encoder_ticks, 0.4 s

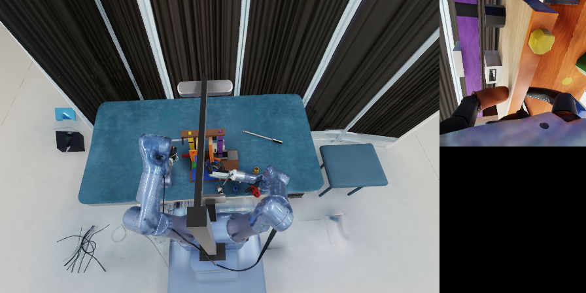R joints 54 -112 -14 -38 -111 90 -95, 377 -5 151, 95 27 14, -26 96 -11, 17, tips 4 104 102, -8 123 134, -13 79 74, -29 85 66, -47 88 59. L joints -109 -82 35 -123 -10 65 185, 456 238 230, 88 19 43, 41 16 -90, 16, tips -3 104 108, 14 122 133, 23 76 91, 36 82 75, 55 87 71. Camera -157 -29 1265, 47 -2 -88, -5 -100 -1
2657,772,1886,1616,790,3071,967,17,4,104,102,-8,123,134,-13,79,74,-29,85,66,-47,88,59,807,1113,2447,650,1930,2789,4158,16,-3,104,108,14,122,133,23,76,91,36,82,75,55,87,71

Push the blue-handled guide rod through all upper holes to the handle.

2657,775,1886,1608,790,3071,962,0,4,104,102,-8,122,134,-13,79,74,-29,85,66,-47,88,59,814,1120,2452,655,1967,2787,4160,0,-3,104,108,14,122,133,23,76,91,36,82,76,55,87,71
